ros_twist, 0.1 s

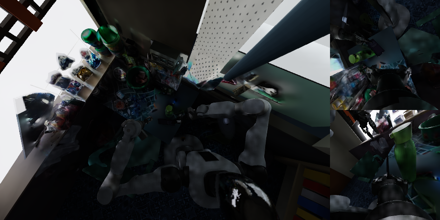R 323 169 100, -18 81 -55, 89 -10 -45, 10. L 334 367 230, 21 -18 -96, -51 82 -27, 101. Camera 248 231 1192, 17 -1 -98, -8 -100 0

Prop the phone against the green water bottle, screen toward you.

right_twist: {linear: {x: 0.076, y: -0.051, z: -0.046}, angular: {x: -0.13, y: -0.34, z: 0.26}}
right_gripper: {position: 0.000}
left_twist: {linear: {x: 0.000, y: 0.000, z: 0.000}, angular: {x: 0.00, y: 0.00, z: 0.00}}
left_gripper: {position: 0.101}
